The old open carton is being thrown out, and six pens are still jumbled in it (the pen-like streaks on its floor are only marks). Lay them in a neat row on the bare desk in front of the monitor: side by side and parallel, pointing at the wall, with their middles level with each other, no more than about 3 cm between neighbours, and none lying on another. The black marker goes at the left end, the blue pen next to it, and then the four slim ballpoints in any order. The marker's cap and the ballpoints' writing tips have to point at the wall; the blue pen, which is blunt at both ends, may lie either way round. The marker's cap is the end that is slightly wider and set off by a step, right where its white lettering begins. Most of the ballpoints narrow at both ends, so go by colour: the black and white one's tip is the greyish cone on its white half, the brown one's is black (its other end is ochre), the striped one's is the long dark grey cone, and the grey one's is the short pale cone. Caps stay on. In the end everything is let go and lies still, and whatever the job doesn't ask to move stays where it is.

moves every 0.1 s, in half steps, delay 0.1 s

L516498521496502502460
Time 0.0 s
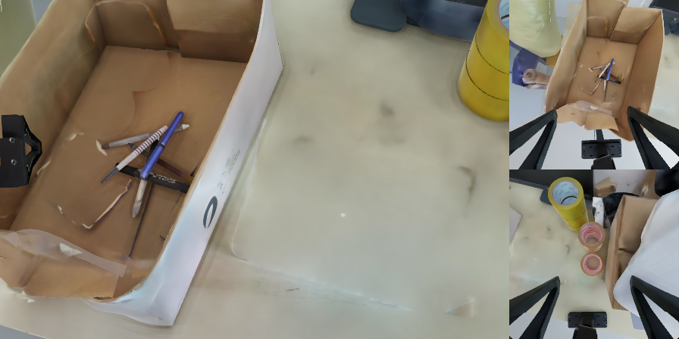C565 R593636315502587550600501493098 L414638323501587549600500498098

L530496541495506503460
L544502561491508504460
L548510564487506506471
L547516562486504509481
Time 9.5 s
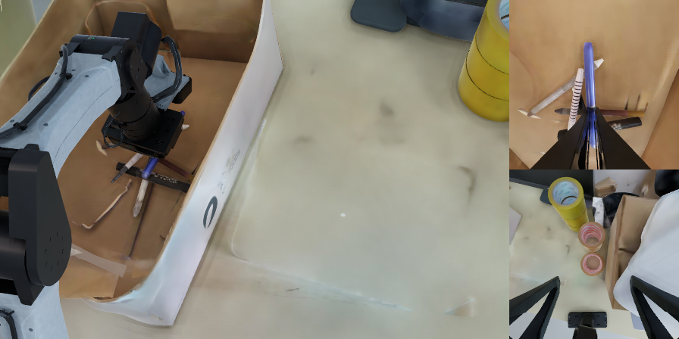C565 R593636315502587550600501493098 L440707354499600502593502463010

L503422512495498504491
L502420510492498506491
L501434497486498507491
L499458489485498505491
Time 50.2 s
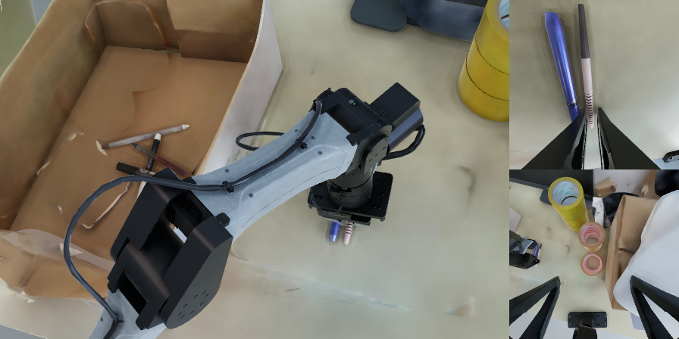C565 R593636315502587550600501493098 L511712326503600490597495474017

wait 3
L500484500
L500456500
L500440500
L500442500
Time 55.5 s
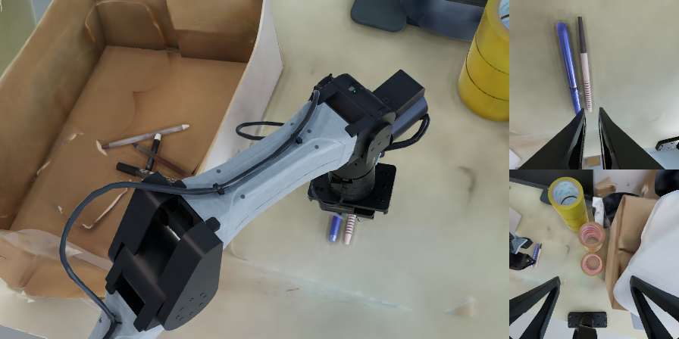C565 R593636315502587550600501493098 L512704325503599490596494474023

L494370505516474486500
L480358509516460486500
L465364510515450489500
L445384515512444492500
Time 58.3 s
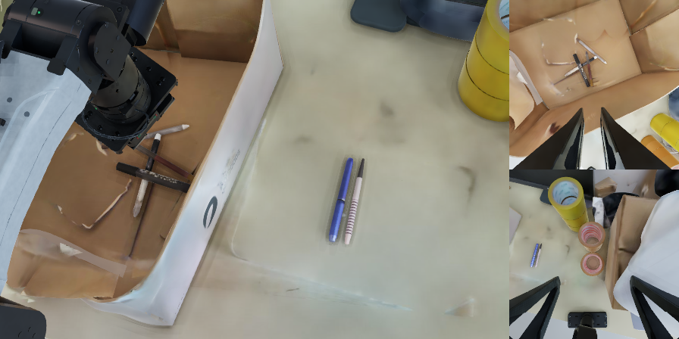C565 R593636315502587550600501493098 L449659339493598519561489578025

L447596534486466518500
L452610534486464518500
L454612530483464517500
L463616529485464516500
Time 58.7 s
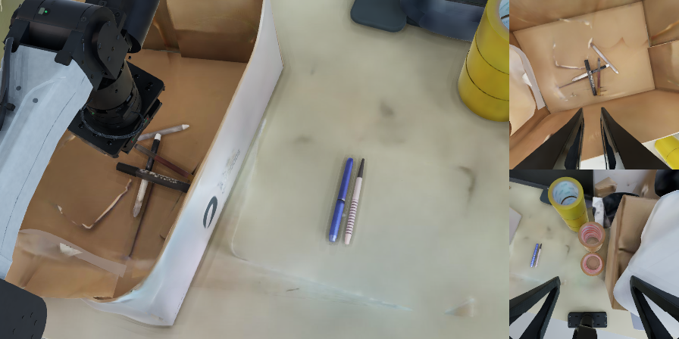C565 R593636315502587550600501493098 L442668340487598511550497587025

L469614528488466517500
L474610521488468517500
L475600518488470517500
L477580517492476515500
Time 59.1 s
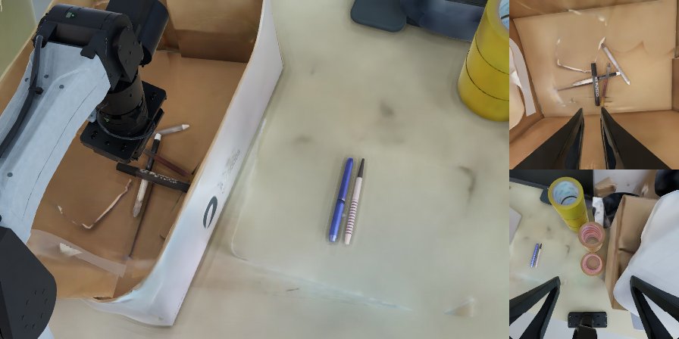C565 R593636315502587550600501493098 L440680342482598502538505592025

L479572512493484512500
L481570507494488511500
L480572505494492511500
L480564505494492511500
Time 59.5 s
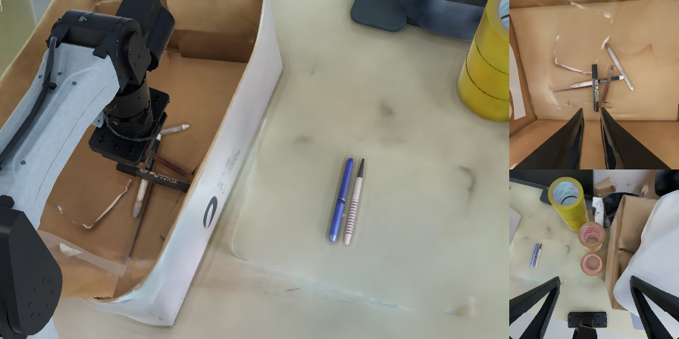C565 R593636315502587550600501493098 L440685342481598500533506594025

L487552510495494509500
L494542511496496506500
L498540510495498504500
L504540509495500504500
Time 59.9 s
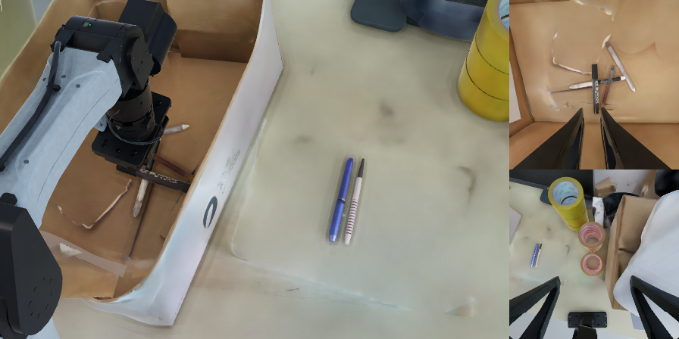C565 R593636315502587550600501493098 L440686343481598500533506594025

L507538510
L504538509
L502538510495498503500
L502538510
L502538510495498503500
L502538510495500503500
L502538510495500503500
L502534508
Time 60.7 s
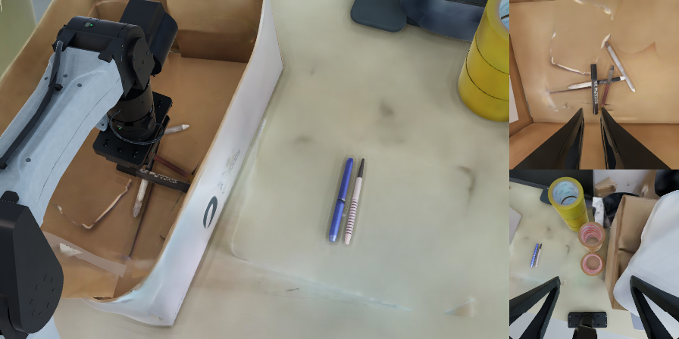C565 R593636315502587550600501493098 L440687343481598500533506594025

L501526506
L500526504
L500526504
L500526504
L502526504
L499526503
L500526504
L502526504
L501526502
L501526502
L503556501498496501500
L504586498502494499500
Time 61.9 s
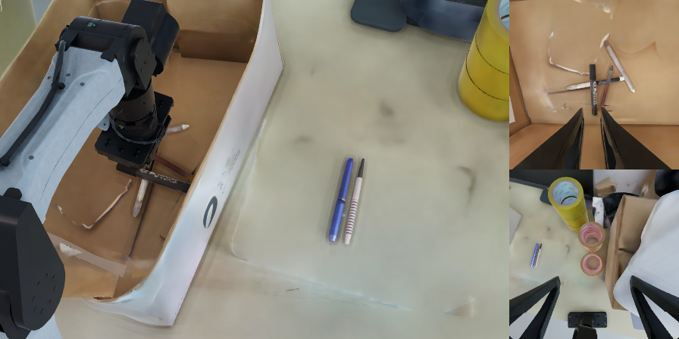C565 R593636315502587550600501493098 L440688344481598501533506594025

L505606496504494498500
L506594499507492497500
L508572512514494496500
L509560514514494496500
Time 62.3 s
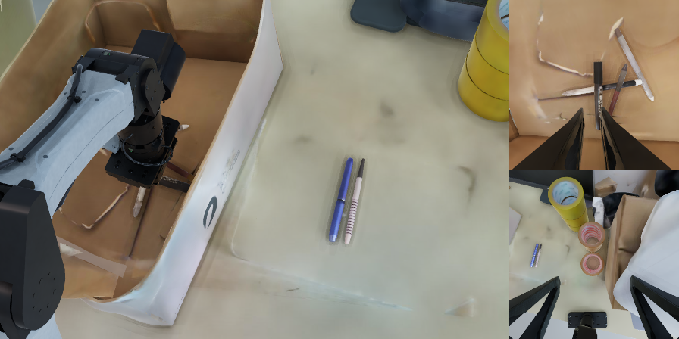C565 R593636315502587550600501493098 L440701342482598499532507595025

L506554508512496497500
L504546505508498498500
L503540501506500499500
L502536495503502501500
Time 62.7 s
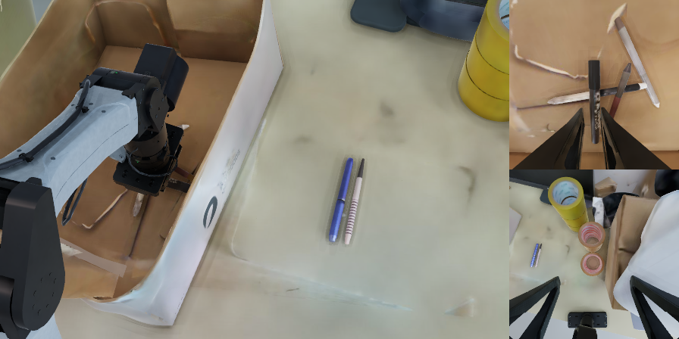C565 R593636315502587550600501493098 L440707343483599504531502595025

L501532493
L503518501503502501500
L503508507
L502508504
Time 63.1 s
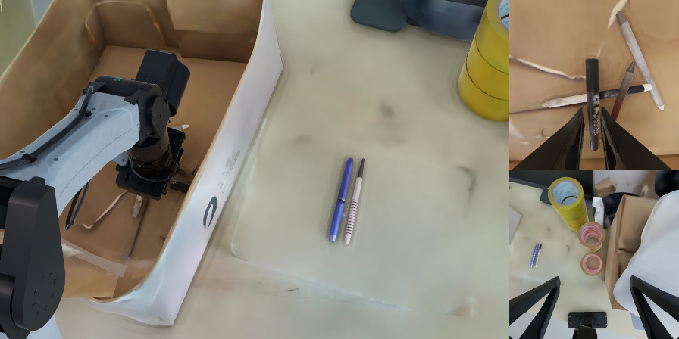C565 R593636315502587550600501493098 L440709343484599505531500595025

L502508504
L502508504
L502508504
L502508504
L502508504
L502508504
L502506504
L501508502
L498506501
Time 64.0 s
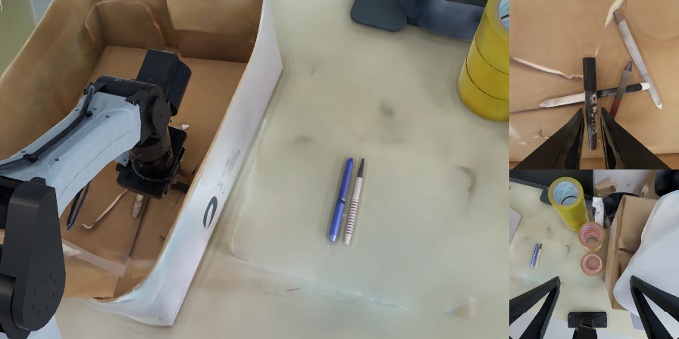C565 R593636315502587550600501493098 L441709343484599506532499595025

L497506499
L497508499
L497508499
L497504499500500500475
L500500500500500500475
L499500498498500501488
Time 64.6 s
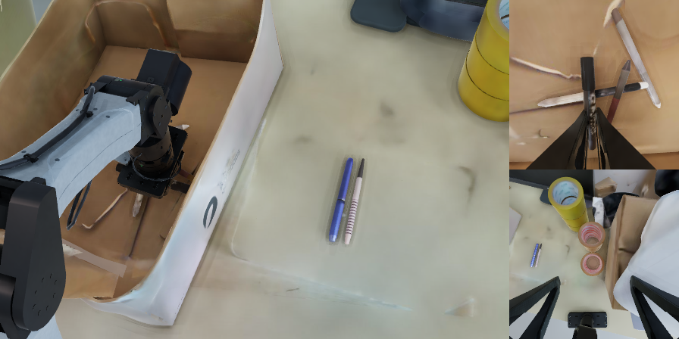C565 R593636315502587550600501493098 L441709344484598507532499595013

L499500498498500501488
L499500498498500501488
hold
L502482504
L503462512
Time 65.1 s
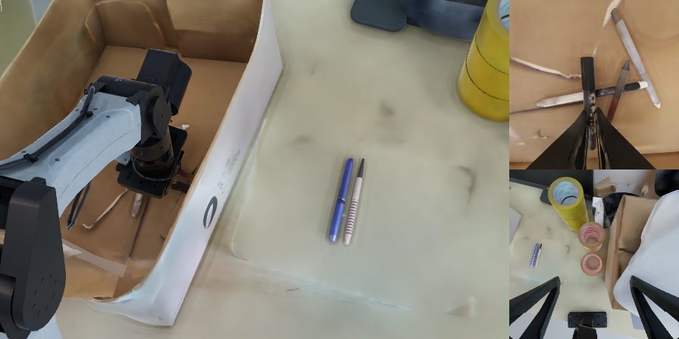C565 R593636315502587550600501493098 L441709344484598507532499595013

L503446512495500503490
L499444503486500504490
L497450493481500507490
L496456486477500508490
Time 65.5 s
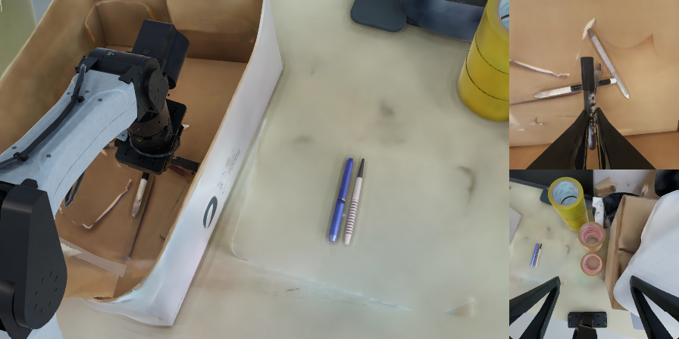C565 R593636315502587550600501493098 L443699350485598511532494594013

L494470483481500507490
L493480481485500505490
L492486482489500505490
L494484487495498503490
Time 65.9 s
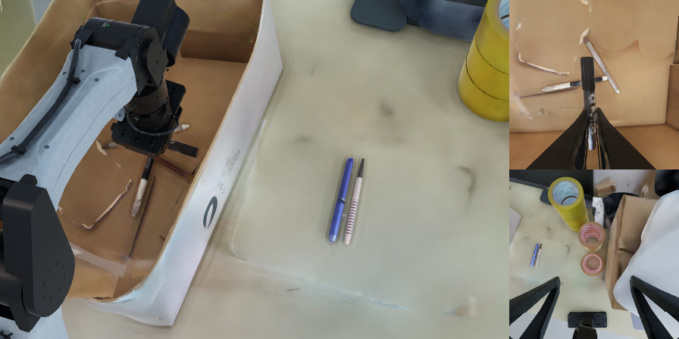C565 R593636315502587550600501493098 L444692352485598508533497594013

L493490490
L495496489
L494498487
L495498489
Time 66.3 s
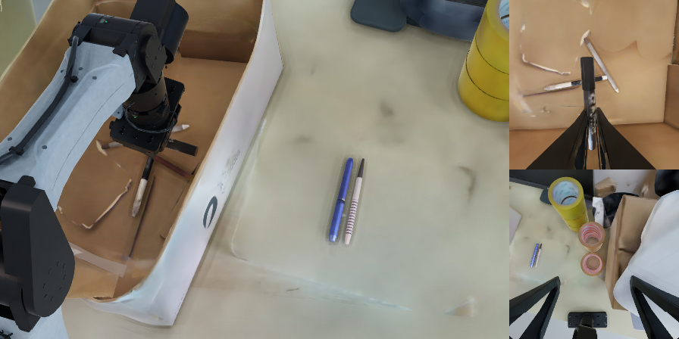C565 R593636315502587550600501493098 L444691352484598508533497594013

L495498489
L493498490
L493498490
L493498490
L495498489
L493498490
L494498492
L495498494
L495498494
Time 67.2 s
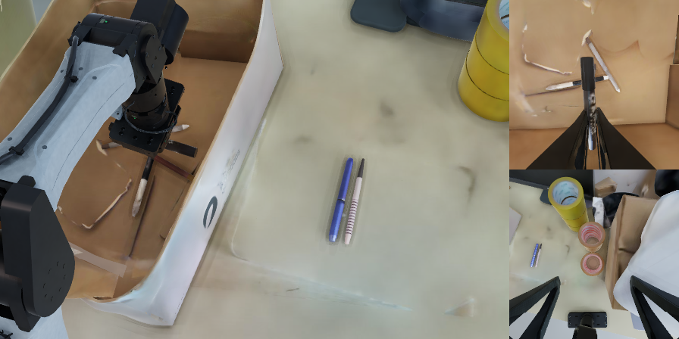C565 R593636315502587550600501493098 L444691351484598507533498595013

L495498494
L495498494
L495498494
L495498494
L496498495
L496498497
L497498499
hold
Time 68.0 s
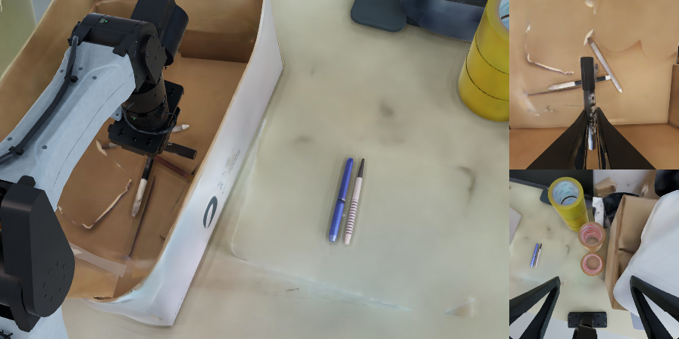C565 R593636315502587550600501493098 L443691350484599506533500595014

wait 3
L498472501506508499490
L498444501513516499490
L503402501521528497490
L507362501529538495490
L512340501535546495490
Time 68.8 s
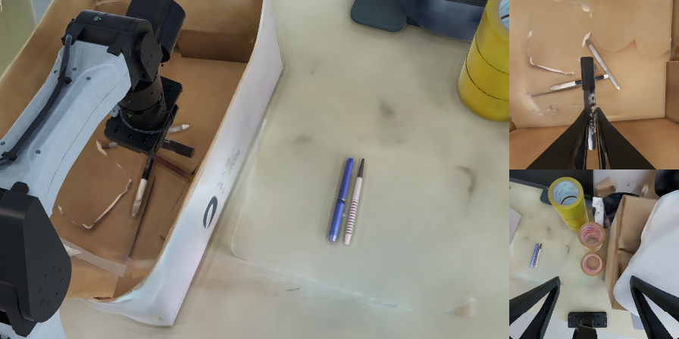C565 R593636315502587550600501493098 L443685351485598510538496592014

L518342496533550495490
L524360489529552500490
L532374487525554502490
L538380487526554503490
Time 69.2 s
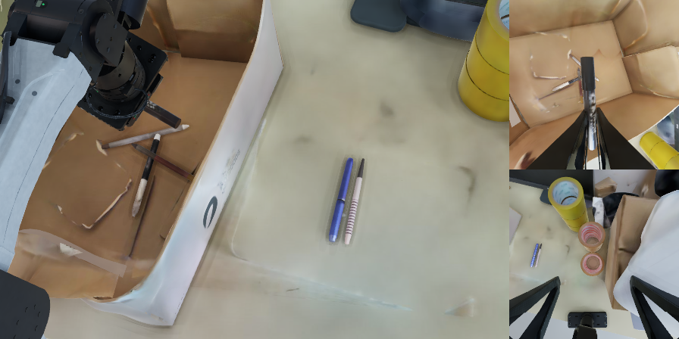C565 R593636315502587550600501493098 L445662352491595530556480580014

L544378486528554503490
L551378483530554499490
L558378482530554499490
L569386479532554498490
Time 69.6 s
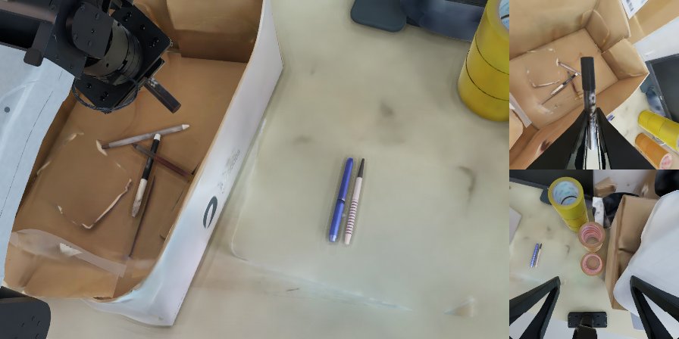C565 R593636315502587550600501493098 L451645350497591542574474562014

L580392478531556496490
L588418476527552496490
L592434479524550495490
L582454486520542495490
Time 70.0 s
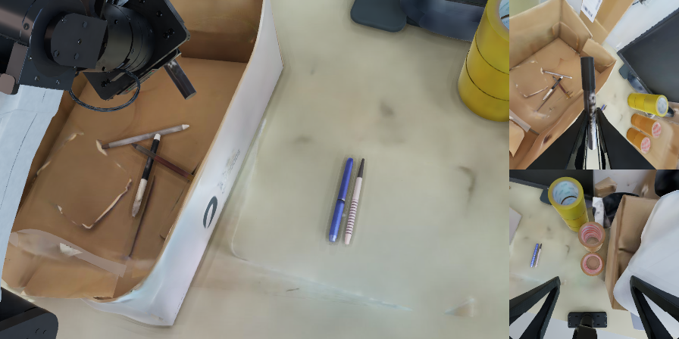C565 R593636315502587550600501493098 L462631347509584553586467539014

L584476487512540497490
L591490491508538498490
L598504492504538500490
L597532494498540505490
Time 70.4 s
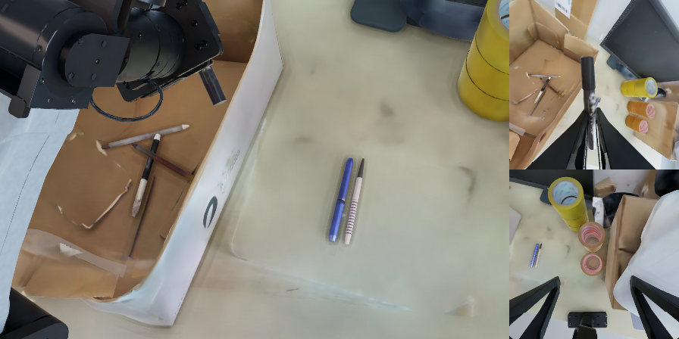C565 R593636315502587550600501493098 L473627343518582555591466522014

L590548495493538510490
L580550496493536510490
L573560497493536510490
L569566496493536510490
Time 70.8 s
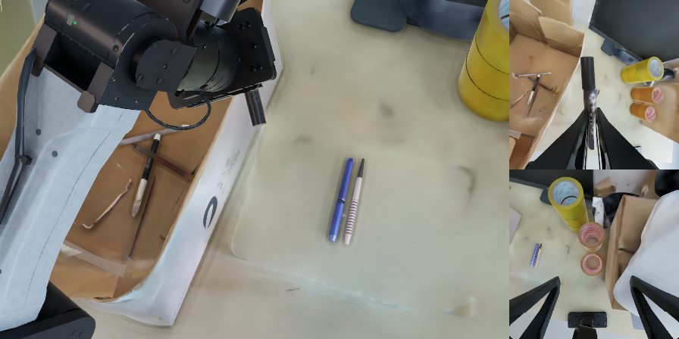C565 R593636315502587550600501493098 L484634340520586547596473508014

L565570498493536510490
L569574505495536509490
L569582510495536509490
L567588511493536510490
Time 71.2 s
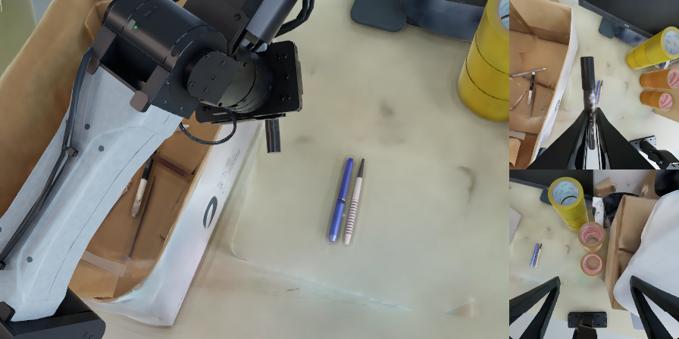C565 R593636315502587550600501493098 L490644337517591538598483496014

L563592512493534508490
L560594514494534507490
L557598513494532505490
L552578513496528502490
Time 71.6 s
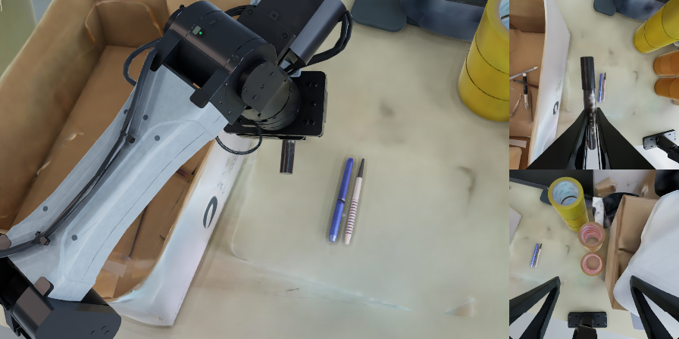C565 R593636315502587550600501493098 L494658337513595529598492484014

L551580514494522501490
L547586511492518502490
L542578509494514501490
L538588506490510502490
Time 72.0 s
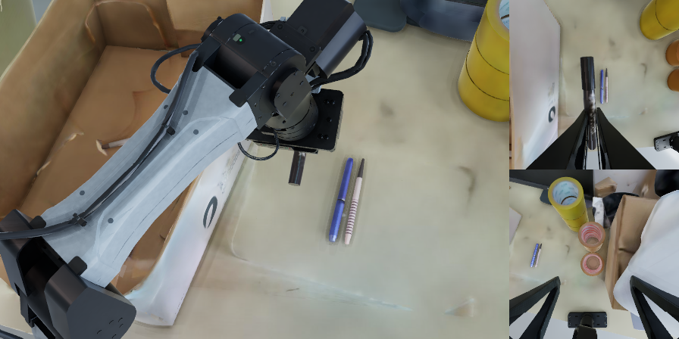C565 R593636315502587550600501493098 L497668337509597524597496477014

L537594505489508501490
L536582505491506500490
L532592503487504501490
L532596503487502501490
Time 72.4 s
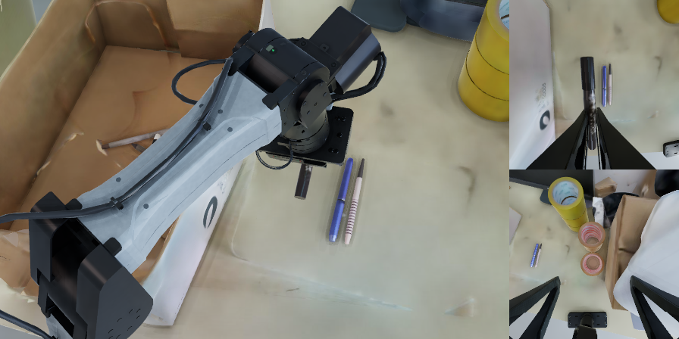C565 R593636315502587550600501493098 L499679337504598518597500475014

L529586502489500501490
L526594499486500502490
L523600498486500504490
L521606497485500505490
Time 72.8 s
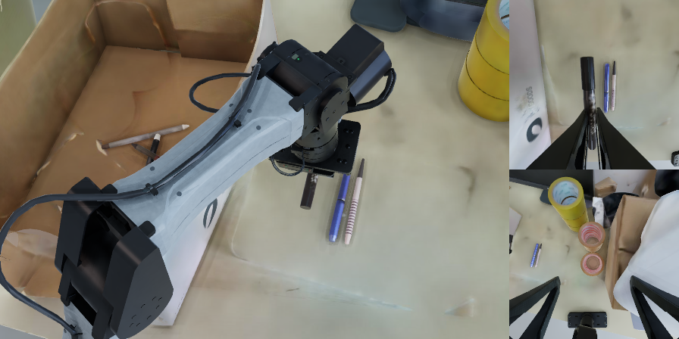C565 R593636315502587550600501493098 L500690338499599513597504475014

L520590495486500504490
L519582493491502500490
L520572495497502493490
L521566497500502491490
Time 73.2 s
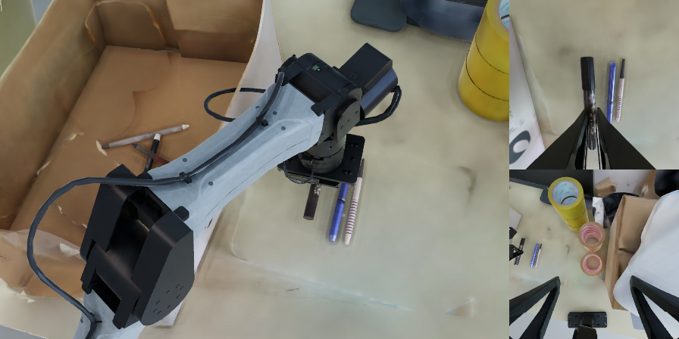C565 R593636315502587550600501493098 L500701338495600508597507475014

L522560501503504488490
L528546507506506484490
L527536505506506484490
L526526503505506487490
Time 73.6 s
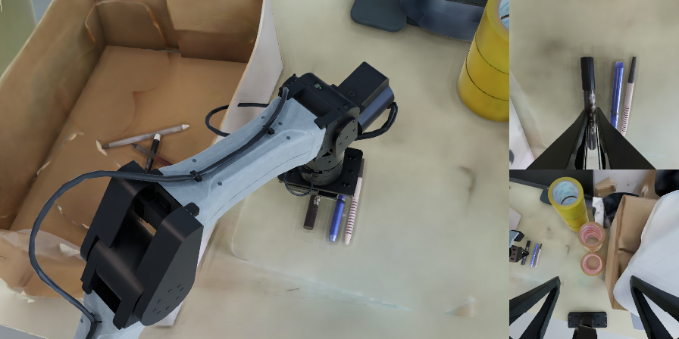C565 R593636315502587550600501493098 L500709337495600508597507475014

L524522504505506487490
L521522501503506488490
L518522496502506490490
L518514496500506491490
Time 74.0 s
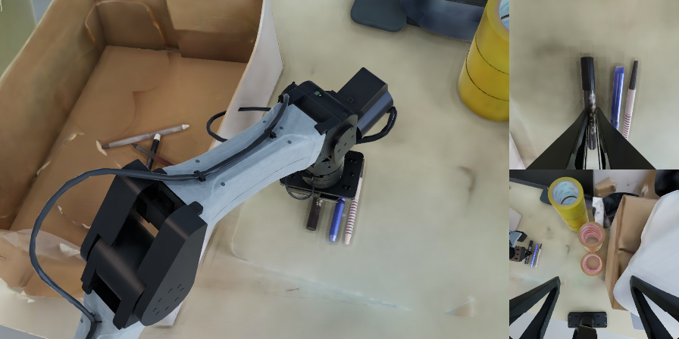C565 R593636315502587550600501493098 L501712338497599510597506475014

L515512495500506491490
L514506493498506492490
L512500492499506494490
L512500492497506495490
L515500495498506492490
L515500495498506492490
L515500495498506492490
L515500495498506492490
L515500495498506492490
L515500495498504492490
L513500494499504494490
